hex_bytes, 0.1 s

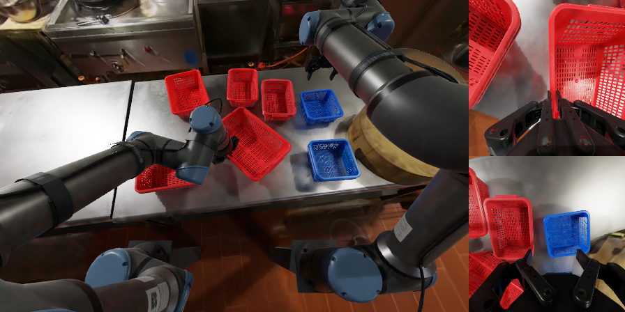R 349 561 624, 0 100 -1, 100 0 -3, 88. L -32 669 319, 15 98 14, 71 -20 68, 11. Camera 768, -1 90 43, 100 1 0

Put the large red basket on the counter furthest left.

8008008008008008000007F98057C9800800800FF4
